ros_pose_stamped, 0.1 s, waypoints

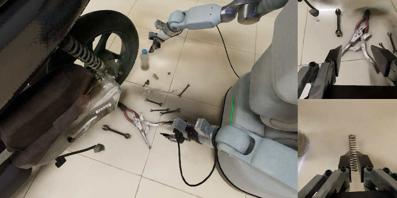R 556 -393 33, 48 14 -86, 27 -96 0, 11. L 309 164 211, 74 -10 -67, -11 -99 3, 49. Camera 297 408 956, 14 -43 -89, -95 -31 0
right_pose: {position: {x: 0.5557, y: -0.3927, z: 0.0328}, orientation: {x: -0.956, y: -0.134, z: -0.259, w: 0.037}}
right_gripper: {position: 0.0114}
left_pose: {position: {x: 0.3088, y: 0.1642, z: 0.2109}, orientation: {x: 0.912, y: -0.042, z: 0.407, w: 0.036}}
left_gripper: {position: 0.0488}

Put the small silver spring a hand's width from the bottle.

right_pose: {position: {x: 0.5589, y: -0.3958, z: 0.0168}, orientation: {x: -0.958, y: -0.128, z: -0.254, w: 0.035}}
right_gripper: {position: 0.0000}
left_pose: {position: {x: 0.3245, y: 0.1167, z: 0.1809}, orientation: {x: 0.931, y: -0.041, z: 0.360, w: 0.035}}
left_gripper: {position: 0.0248}
